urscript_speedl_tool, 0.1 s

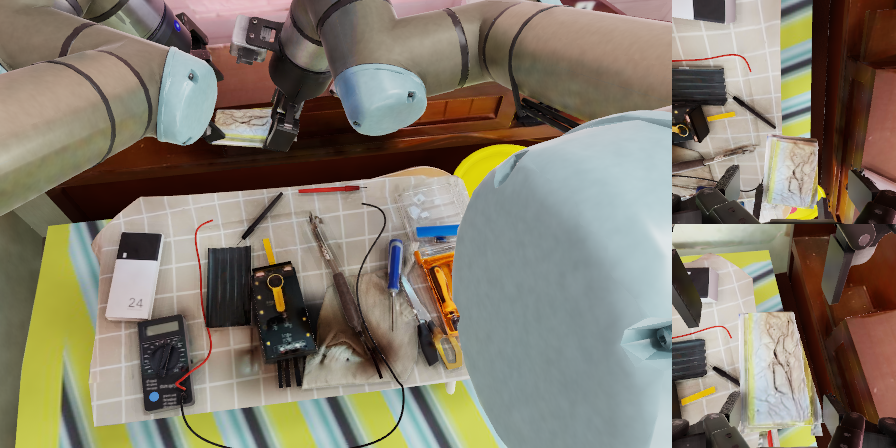R -64 683 458, -31 95 3, 9 0 100, 70. L -137 642 451, 37 93 2, -7 0 100, 87. Camera 840, 2 91 41, 100 -3 0

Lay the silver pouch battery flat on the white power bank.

speedl(in_tool([0.011, -0.001, -0.017, 0.00, 0.00, 0.00]), a=5) # right
rq_move(168) # right
speedl(in_tool([0.000, 0.000, 0.000, 0.00, 0.00, 0.00]), a=5) # left
rq_move(0) # left
